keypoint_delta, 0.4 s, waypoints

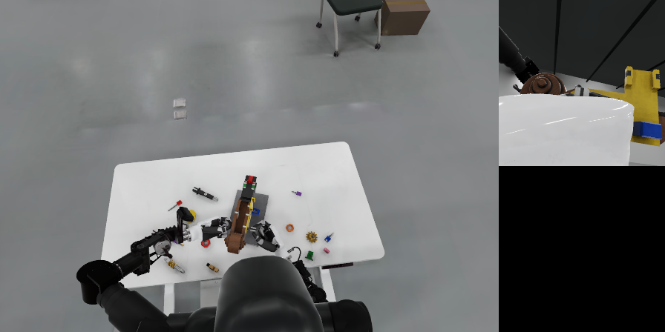R -5 1016 312, -76 -65 4, 18 -15 97, 16, tips -56 135 183, -64 171 194, -55 135 143, -77 133 138, -98 136 136. L -86 1018 328, 92 -34 -20, 35 47 81, 3, tips 22 141 188, 27 165 198, 30 137 150, 52 135 148, 72 138 148. Camera 1229, -2 87 50, 100 2 0

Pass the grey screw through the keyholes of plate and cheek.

R493500502502498516496502485t500500500i500500500 L500500500498498496501502504
